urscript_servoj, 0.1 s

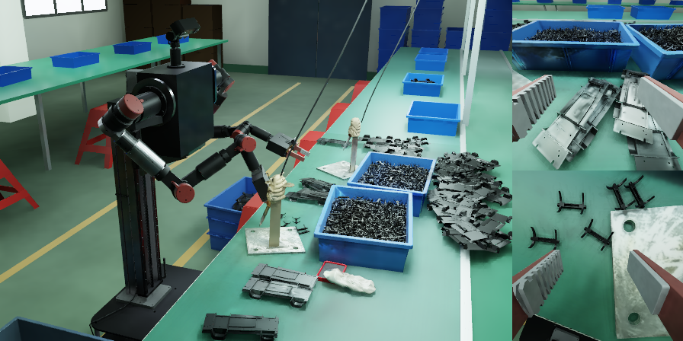R joints 129 -108 -126 -78 3 96 20, 387 0 76, 39 16 -91, 37 -93 0, 56. L joints -50 -88 106 -140 26 34 -19, 394 395 160, 93 -3 -36, -3 -100 0, 70. Camera 943 -1740 894, -32 88 -34, 94 34 0
servoj([2.2598, -1.8850, -2.2002, -1.3562, 0.0455, 1.6705, 0.3408]) # right
rq_move(50) # right
servoj([-0.8699, -1.5329, 1.8514, -2.4508, 0.4599, 0.5881, -0.3277]) # left
rq_move(0) # left

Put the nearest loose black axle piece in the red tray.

servoj([2.3638, -1.9871, -2.1833, -1.0717, 0.0193, 1.5183, 0.3892]) # right
rq_move(53) # right
